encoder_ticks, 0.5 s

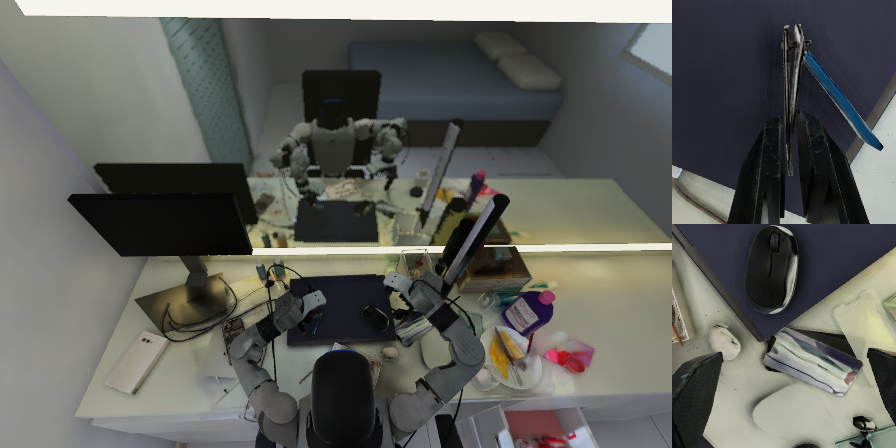R joints -111 -77 82 0 44 71 72, 295 -189 168, 14 21 -97, 82 -57 0, 82. L joints -75 51 -48 -11 -26 89 -58, 304 94 57, 14 -31 -94, -88 -47 3, 5. Camera -88 33 995, 65 -3 -76, -3 -100 2
783,1177,2982,2045,2548,2854,2870,82,1190,2628,1501,1918,1747,3059,1389,5

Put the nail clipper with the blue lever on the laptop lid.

783,1177,2982,2045,2548,2854,2870,82,1137,2506,1494,2063,1739,3094,1466,0
